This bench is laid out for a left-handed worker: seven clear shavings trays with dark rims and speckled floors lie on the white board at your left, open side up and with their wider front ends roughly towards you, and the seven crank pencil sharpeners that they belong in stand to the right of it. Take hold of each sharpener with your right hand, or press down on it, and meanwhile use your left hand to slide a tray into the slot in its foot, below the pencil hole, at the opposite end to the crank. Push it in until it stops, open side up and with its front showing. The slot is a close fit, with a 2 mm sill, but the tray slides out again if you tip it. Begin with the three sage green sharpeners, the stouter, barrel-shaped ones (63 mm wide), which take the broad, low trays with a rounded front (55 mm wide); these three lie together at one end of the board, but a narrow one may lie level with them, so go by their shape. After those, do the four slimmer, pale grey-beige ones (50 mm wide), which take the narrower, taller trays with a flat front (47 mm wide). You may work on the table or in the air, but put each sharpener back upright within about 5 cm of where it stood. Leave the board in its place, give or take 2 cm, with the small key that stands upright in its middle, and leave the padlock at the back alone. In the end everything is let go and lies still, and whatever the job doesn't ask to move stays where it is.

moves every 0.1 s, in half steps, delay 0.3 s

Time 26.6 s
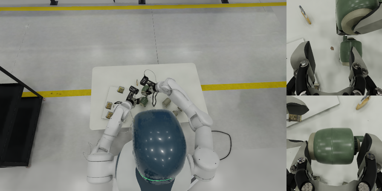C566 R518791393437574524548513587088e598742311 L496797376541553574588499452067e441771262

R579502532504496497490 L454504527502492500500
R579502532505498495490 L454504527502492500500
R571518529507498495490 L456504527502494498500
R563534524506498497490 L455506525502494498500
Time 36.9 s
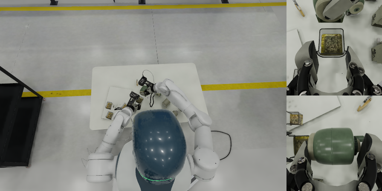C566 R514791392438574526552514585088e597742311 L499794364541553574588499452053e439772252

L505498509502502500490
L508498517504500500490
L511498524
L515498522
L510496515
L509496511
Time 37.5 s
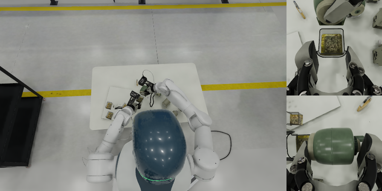C566 R514791392438574526552514585088e597742311 L500794366541552575588500452053e440772254

L507498511
L507498509
L505498509
L505500509
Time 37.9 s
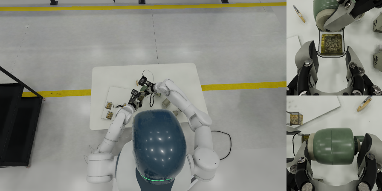C566 R514791392438574526552514585088e597742311 L501793369541552575588500452053e442772257

L507500509
L507502511498502502490
L507502511
L505500509
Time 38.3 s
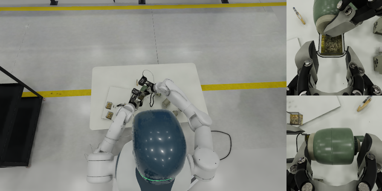C566 R514791392438574526552514585088e597742311 L502793371541552575588500453053e443772259

L504500502
hold
hold
hold
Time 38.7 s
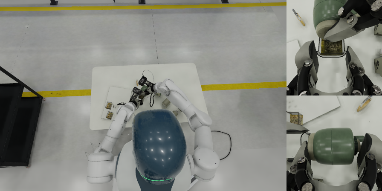C566 R514791392438574526552514585088e597742311 L503793373541553574588500452053e444772261

L506502503
L507502509
L508502513
L510502515
L507500511500500500514
L505500507500500500514
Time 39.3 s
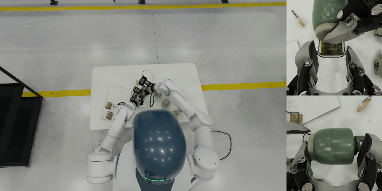C566 R514791392438574526552514585088e597742311 L504794374541553574588500452053e445772262

L494502487502500500512
L482502469
L465510477
L454516498
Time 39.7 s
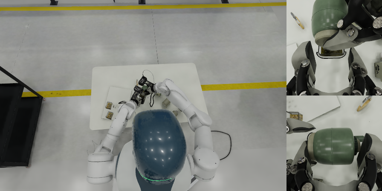C566 R514791392438574526552514585088e597742311 L505794375541553574588500452065e445771264

L456514517
L463514526
L488506535
L507502541
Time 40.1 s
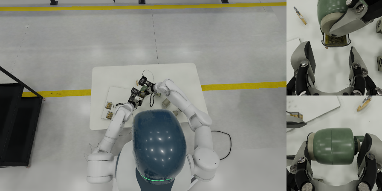C566 R514791392438574526552514585088e597742311 L500796373542552574587500451066e442771260

L518498534
L515498524
L506500513
L503500508
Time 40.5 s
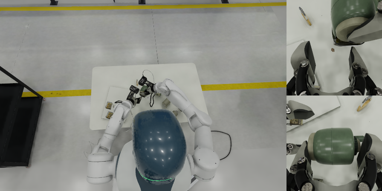C566 R514791392438574526552514585088e597742311 L498797379541553574588500452066e442771264

R496500498 L496496498
R494498497 L490494487
R496500498 L481494471
L475496461
